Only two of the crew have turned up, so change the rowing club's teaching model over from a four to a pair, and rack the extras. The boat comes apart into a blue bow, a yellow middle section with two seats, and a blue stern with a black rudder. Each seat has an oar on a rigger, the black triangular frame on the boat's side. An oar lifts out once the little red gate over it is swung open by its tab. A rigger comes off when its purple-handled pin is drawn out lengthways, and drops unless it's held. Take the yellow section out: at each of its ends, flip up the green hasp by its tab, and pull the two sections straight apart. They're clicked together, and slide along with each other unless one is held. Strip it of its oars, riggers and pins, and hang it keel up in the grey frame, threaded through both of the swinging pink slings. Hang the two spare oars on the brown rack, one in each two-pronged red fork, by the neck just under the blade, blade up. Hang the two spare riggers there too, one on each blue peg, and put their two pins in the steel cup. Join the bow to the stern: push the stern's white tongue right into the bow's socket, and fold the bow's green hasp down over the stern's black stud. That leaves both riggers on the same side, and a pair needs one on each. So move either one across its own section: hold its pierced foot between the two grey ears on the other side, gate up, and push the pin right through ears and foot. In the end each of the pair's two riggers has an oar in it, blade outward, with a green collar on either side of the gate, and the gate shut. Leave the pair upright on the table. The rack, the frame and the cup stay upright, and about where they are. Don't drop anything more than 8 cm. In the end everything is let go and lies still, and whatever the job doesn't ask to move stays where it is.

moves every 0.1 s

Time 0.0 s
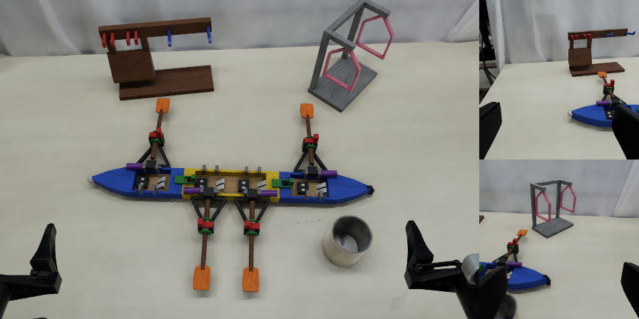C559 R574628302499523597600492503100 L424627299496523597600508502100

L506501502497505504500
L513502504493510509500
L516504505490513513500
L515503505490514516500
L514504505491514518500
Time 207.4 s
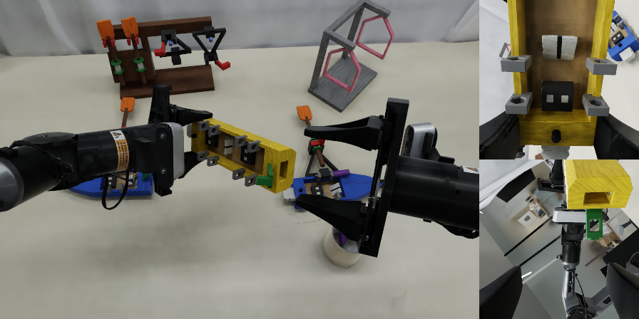C559 R518590303408520533495578438074 L489628339578542546494578438058

R500490497 L518458495502512485490
R500491497 L516461496502511487490
R500491497503499501500 L515461496502510488490
R500491497503499501500 L514461497502510488490
R500491498503499501500 L514461496502510488490
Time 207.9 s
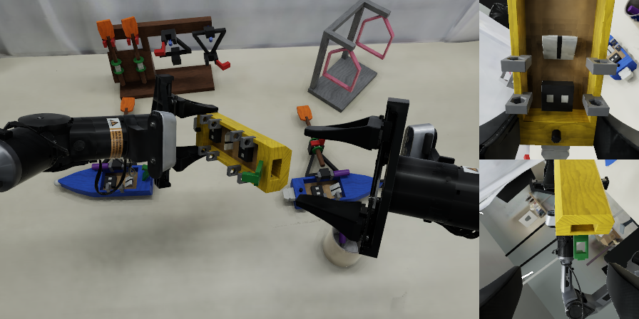C559 R518590303408520532495577437074 L491624338586537535492578438058

R500491498503499501500 L514462496502510488490
R500491498503499501500 L514464496502508489490
R500491498503499501500 L512466496503506490490
R500491498503499501500 L511469497503504491490
R500492498503499501500 L510470497503503491490
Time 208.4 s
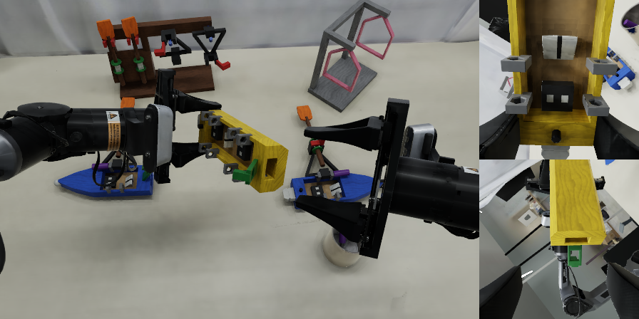C559 R517589303407520532495578437074 L492622338589535529490577438058

R500493498 L510470498503502491490
R500495499 L510470498503502491490
R500496500 L510470498503502491490
R500496501 L510470498503502491490
R500496501 L510470498503502492490
R501497501 L510470498503502492490
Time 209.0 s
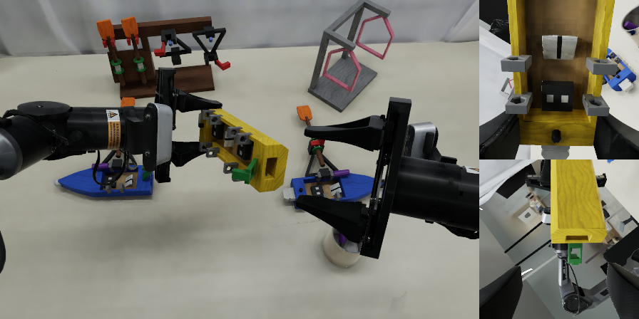C559 R517588302407519531495578438074 L492621338589534529490578438058

R501497501 L508474498502501492490
R500497500 L507476498502501493490
R501497501 L507477498503501493490
R501497501 L507477498502501494490
R501497501 L507478498503501494490
R501497501 L507478498502501494490
R501497501 L506478498503501494490
R501497501 L506478499503501494490
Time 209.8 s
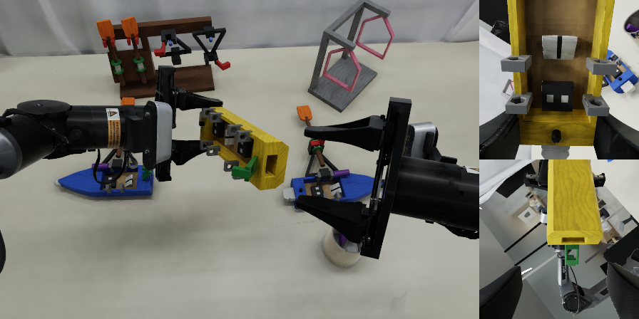C559 R517588302407519531495579438074 L493620338590533528491578438058

R501498501 L506478499503501494490
L507478498503501494490
L507478498503501494490
L507478498503501494490
L507478498503501494490
L500500500500500500490
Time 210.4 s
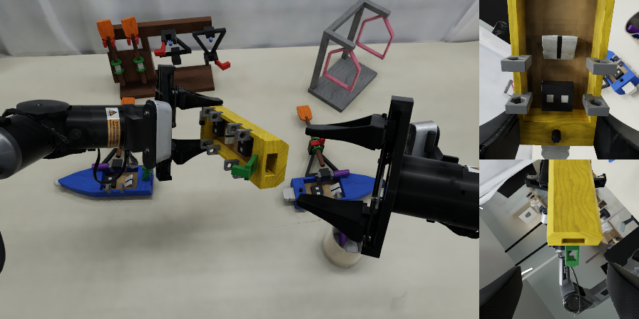C559 R517588302407519532495579439074 L493619338590532529492578438058

L500500500
hold
hold
hold
hold
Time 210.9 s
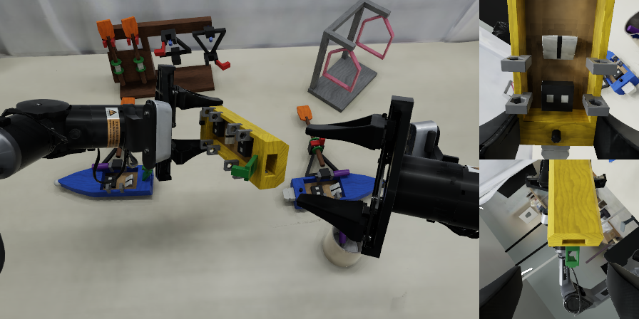C559 R518588302407518532495579439074 L493619338590533528491578438058

hold
hold
hold
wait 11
R505497492499503498500 L507497495501502497490
R511495484499507495500 L514493490501504496490
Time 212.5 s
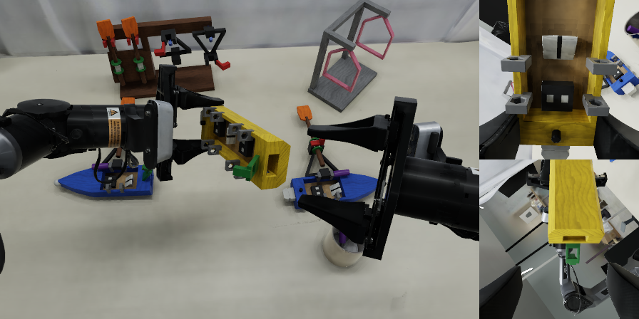C559 R518587300407519532495579439074 L494619338590533528491578438058

R512496483498508495500 L518491487500505494490
R511500488497508495500 L518490486500505493490
R509502494498507496500 L516491487500504494490
R508502497498506497500 L513493489500503495490
R506501499499505497500 L510495491499503495490
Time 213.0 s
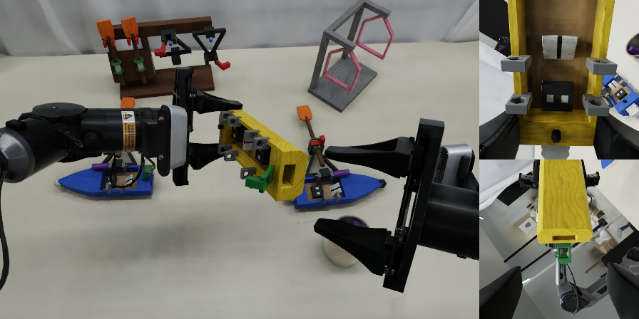C559 R521585294410524537495579438074 L500616334593528524492579440058

R505501502499504498500 L509496492499503496490
R503502504499504499500 L508496493499502496490
R502502504499503499500 L508497493499502496490
R502502504 L508497493499502496490
R502502504 L506498494499502497490
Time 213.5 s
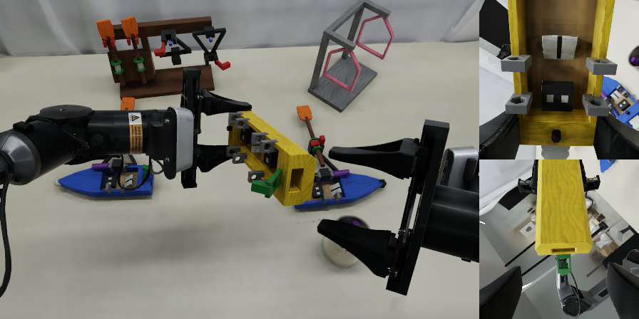C559 R522585294411525539495578438074 L504614331595524521493580440058

R502502504 L504499495498502497490
R502502503 L502500497
R501502503 L501500498
R501502503 L501501498
R501502503
R502501503
R502502503
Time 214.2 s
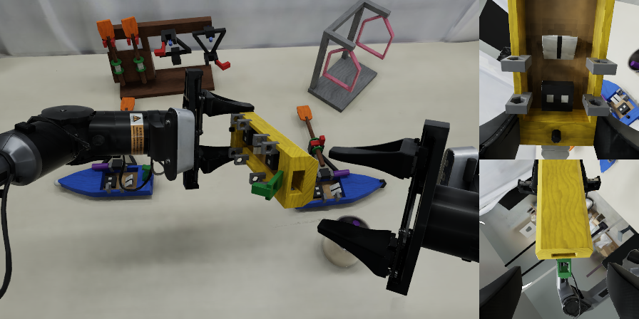C559 R522585294411525539495578438074 L504613331595523520493580440058

R502502503 L501502499
R501502503 L500502499
R501502503 L500502499
R501502503 L500503499
R501502503 L500503499
R501502503 L500503500
R502502504 L500502500
R502502503 L500502500
R502502503 L500502500
R501502503 L500502500
R494504506 L500502500
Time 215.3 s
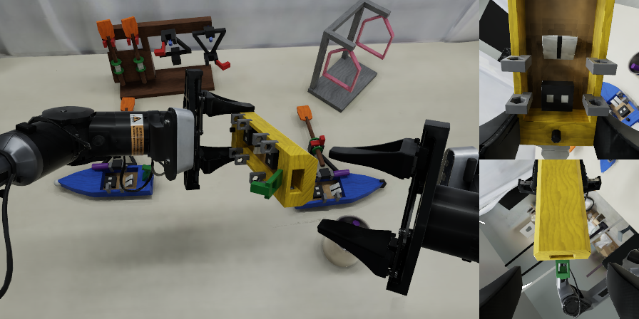C559 R522585294411525539495578438074 L504613330596522520494579439058

R487506509
R490505509
R491506512499503500500
R491509513499503499500
R489510513
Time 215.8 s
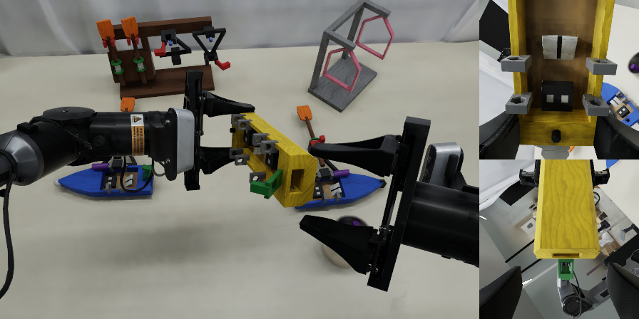C559 R517584294411523539494580440074 L504614330596522519494579439058

R492510512498503499500
R493510511498502499500
R493510510498502499500
R492510510498502498500
R492509510
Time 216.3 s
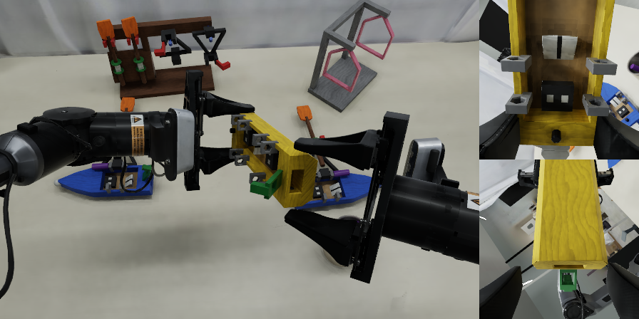C559 R514585296411523539494580440074 L504614330596522519494579439058

R493509509
R496507508
R499506507
R500506506
R500506506
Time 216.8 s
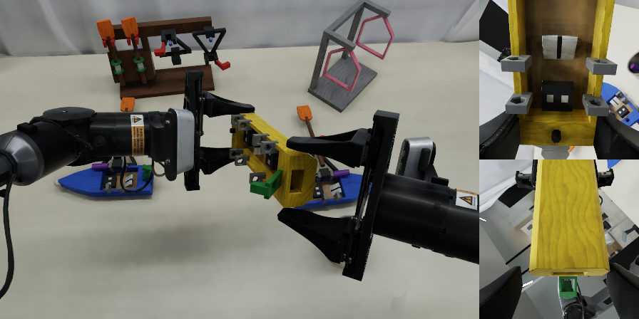C559 R512586297411523539494579439074 L504614330596522519494579439058

R500506506500502499472
R500505505500502499472
R500506505500502499485
R500505506499502499489
R500505506499502499489
R500505506499502499489
R500505506
R500505506
R500505505
R499505505
R499505505
R500505505
R500505506
R500505506
R500505505
R500505505
R500505505
R500505505
R499505505
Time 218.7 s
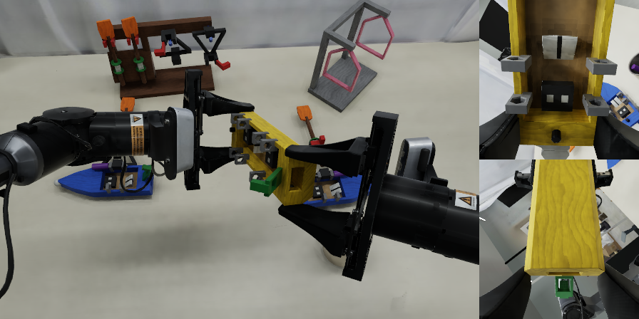C559 R512586297411523539494580440058 L504613331596522520495579438058

R500505505499502499514
R500504505499502499513
R500504505499502499509
R500504503
R500503502
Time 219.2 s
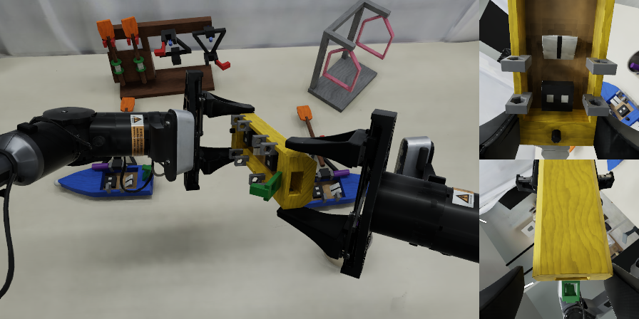C559 R512587298411524540494579439070 L504614330596522519494580440058

R500503502
R501504505
R501506507498500499500
R501505506
R500504502
hold
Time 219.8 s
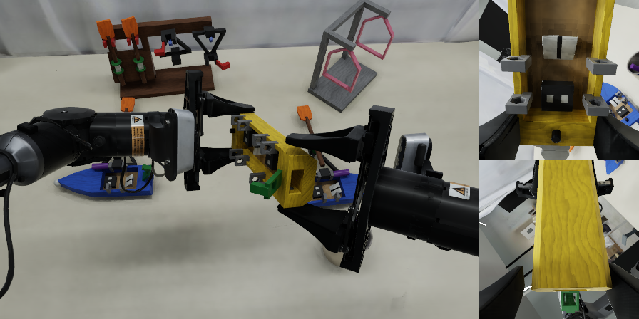C559 R513588300412525540494578438070 L504614330596522519494579439058

hold
hold
hold
hold
hold
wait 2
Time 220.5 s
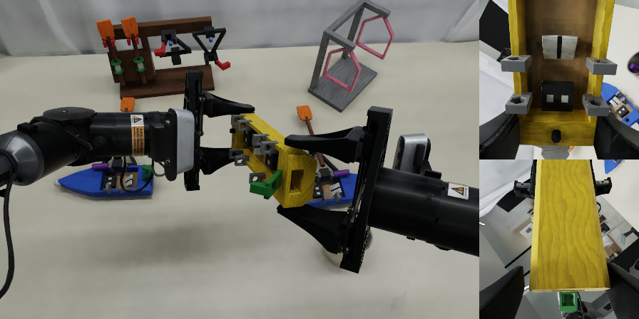C559 R512588300412525539494578438070 L504614330596522519494579439058

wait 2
R500501499
R500501498
R500501498500500500476
R500502499500500500476
R500502500500501500487
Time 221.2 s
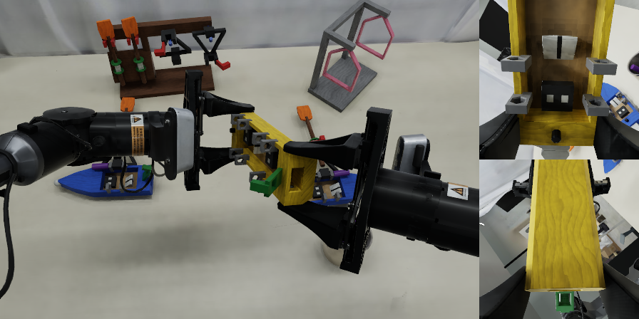C559 R512588300411525539495578438058 L504614331596522520495578438058

R500502500500501500489
R500502501500501500489
R500502501500501499489
R500502501
hold
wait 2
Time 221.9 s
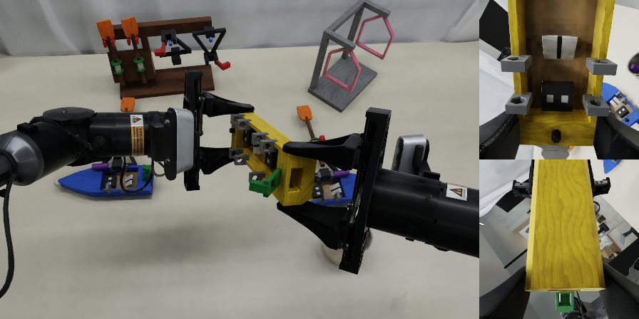C559 R512588300412525539495578438058 L504614331596522520495579438058

hold
hold
hold
hold
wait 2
L500500499501500500514
